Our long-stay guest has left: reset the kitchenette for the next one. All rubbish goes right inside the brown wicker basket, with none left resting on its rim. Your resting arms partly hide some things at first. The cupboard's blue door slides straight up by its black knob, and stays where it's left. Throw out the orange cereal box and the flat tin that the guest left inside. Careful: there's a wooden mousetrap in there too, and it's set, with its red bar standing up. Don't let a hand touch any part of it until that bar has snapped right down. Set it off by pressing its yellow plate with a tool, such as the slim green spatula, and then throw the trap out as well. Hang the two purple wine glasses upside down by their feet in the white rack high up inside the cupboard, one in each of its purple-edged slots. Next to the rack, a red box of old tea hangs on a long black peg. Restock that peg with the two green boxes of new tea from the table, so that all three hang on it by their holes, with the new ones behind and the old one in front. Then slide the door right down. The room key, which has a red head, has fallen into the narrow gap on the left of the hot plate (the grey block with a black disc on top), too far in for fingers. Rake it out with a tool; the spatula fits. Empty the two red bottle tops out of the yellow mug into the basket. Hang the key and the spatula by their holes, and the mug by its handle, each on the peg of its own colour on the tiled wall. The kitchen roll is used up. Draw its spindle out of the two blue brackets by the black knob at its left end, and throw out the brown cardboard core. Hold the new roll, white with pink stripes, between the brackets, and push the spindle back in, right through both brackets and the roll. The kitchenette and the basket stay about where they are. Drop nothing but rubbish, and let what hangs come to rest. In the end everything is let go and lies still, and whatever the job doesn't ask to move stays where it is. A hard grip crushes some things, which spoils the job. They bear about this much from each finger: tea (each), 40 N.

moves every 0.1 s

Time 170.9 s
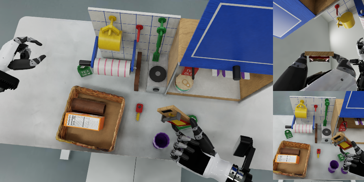C571 R527631274457457579436576506051e604619180 L423645334581541542473462589030e372607231

R483491503515495489490
R483492503515494489490
R483492504515494488490e503504521
R484493505515494488490e503503522
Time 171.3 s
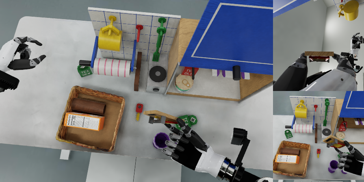C571 R519629274440451563451585520051e605623188 L423645334581541542473462589030e372607231

R485492505516494488490
R484494505515494488490
R484494506514494488490
R484494506515493488490
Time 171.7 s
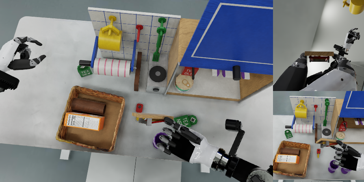C571 R513628276426452547465588534051e605624197 L423645334581541542473462589030e372607231

R484494506515493488490
R484495507514493488490
R484495507514493488490e501491530
R485496507514493488490e501488530
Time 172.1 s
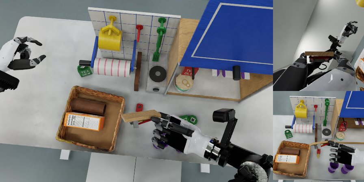C571 R506628278413460530477585547051e605623207 L423645334581541542473462589030e372607231

R487494509516493487490
R486496508514492487490
R485497508513492488490
R485498508514492488490
